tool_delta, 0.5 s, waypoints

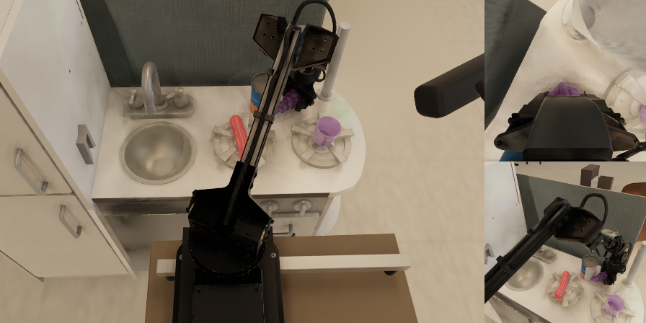R 138 691 610, -11 99 -3, 58 4 -81, 39. Camera 718, 2 84 54, 100 -3 0

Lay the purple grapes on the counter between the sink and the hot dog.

R459500410500502497461
